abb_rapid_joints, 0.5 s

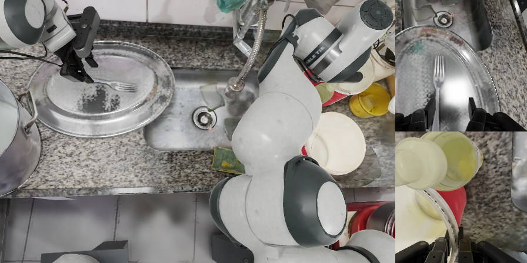R joints -111 -63 97 -120 67 126 140, 603 -404 287, 18 -23 -96, 11 97 -21, 13. L joints 48 27 -47 -113 -1 119 101, 550 275 284, -20 -35 -91, -97 17 15, 50. Camera 181 123 1084, 24 -16 -96, -4 -99 16
T_ROB_R: MoveAbsJ [-111.2,-63.2,97.2,-120.2,67.2,125.7,139.5], vmax, fine, tool0;
T_ROB_R: g_MoveTo 12.9;
T_ROB_L: MoveAbsJ [47.9,26.8,-46.8,-113.1,-0.9,119.4,100.6], vmax, fine, tool0;
T_ROB_L: g_MoveTo 50.1;

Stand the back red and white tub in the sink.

T_ROB_R: MoveAbsJ [-106.8,-56.3,96.9,-122.1,70.3,130.0,115.8], vmax, fine, tool0;
T_ROB_R: g_MoveTo 0.4;
T_ROB_L: g_MoveTo 49.9;
